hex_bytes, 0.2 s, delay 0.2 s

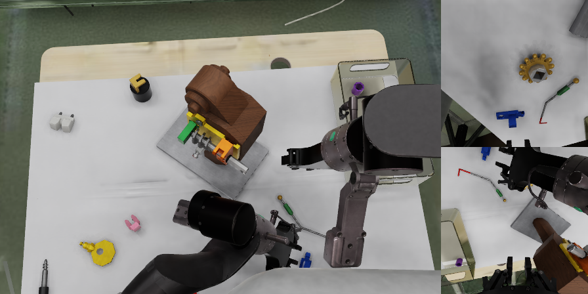R 130 711 214, -19 97 16, -98 -19 -1, 17. L 129 873 95, 48 87 -9, 31 -7 95, 19. Camera 964, 0 95 32, 100 0 0

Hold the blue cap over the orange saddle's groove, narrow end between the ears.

800800800800800800BEA8257FC84A8388117FBBE3
